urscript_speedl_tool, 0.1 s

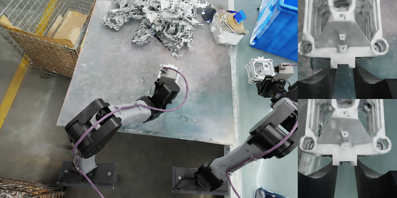R 531 806 423, -1 47 88, 100 0 1, 27. L 81 813 392, 24 54 80, 96 -3 -27, 27. Camera 875, 1 92 39, 100 -1 0

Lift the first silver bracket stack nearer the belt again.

speedl(in_tool([-0.049, 0.039, 0.026, -0.11, -0.05, 0.09]), a=5) # right
rq_move(255) # right
speedl(in_tool([-0.021, 0.055, 0.015, 0.03, -0.03, 0.00]), a=5) # left
rq_move(255) # left
